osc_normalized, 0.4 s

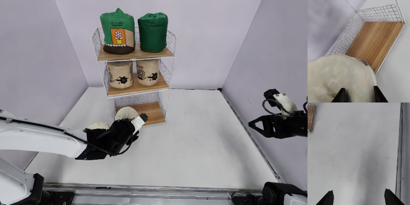R 205 -379 250, 68 15 -72, 22 -98 0, 66. L 286 106 130, 89 -19 -41, -43 -65 -63, 36. Camera -87 6 590, 76 0 -66, 2 -100 2

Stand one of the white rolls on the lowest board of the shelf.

[0.000, 0.000, 0.000, 0.000, 0.000, 0.000, -0.40, 0.284, 0.072, -0.013, 0.004, 0.004, 0.000, 0.33]
